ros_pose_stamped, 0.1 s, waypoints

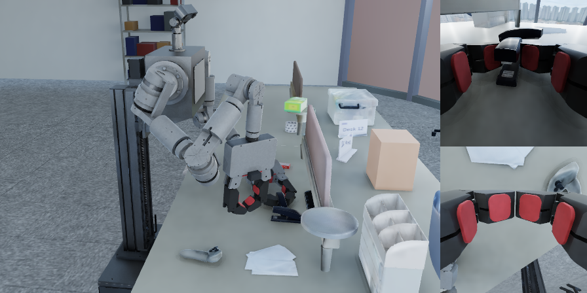R 395 -426 132, -8 9 -99, -79 -61 1, 1. L 529 -127 27, 38 -90 -22, -92 -38 -5, 3. Base. Head -7 49. Camera 490 -1762 868, -13 93 -34, 99 13 0
right_pose: {position: {x: 0.3947, y: -0.4258, z: 0.1315}, orientation: {x: -0.895, y: 0.441, z: 0.055, w: 0.022}}
right_gripper: {position: 0.0010}
left_pose: {position: {x: 0.5288, y: -0.1273, z: 0.0269}, orientation: {x: 0.641, y: -0.448, z: 0.527, w: 0.332}}
left_gripper: {position: 0.0029}
base: {forward: 0.0000, left: 0.0000, turn_left: 0.000}
head: {pan: -0.121, tilt: 0.861}

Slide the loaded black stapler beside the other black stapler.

right_pose: {position: {x: 0.3945, y: -0.4259, z: 0.1314}, orientation: {x: -0.896, y: 0.440, z: 0.055, w: 0.022}}
right_gripper: {position: 0.0000}
left_pose: {position: {x: 0.5344, y: -0.1333, z: 0.0269}, orientation: {x: 0.642, y: -0.448, z: 0.527, w: 0.331}}
left_gripper: {position: 0.0000}
base: {forward: 0.0000, left: 0.0001, turn_left: 0.000}
head: {pan: -0.121, tilt: 0.859}
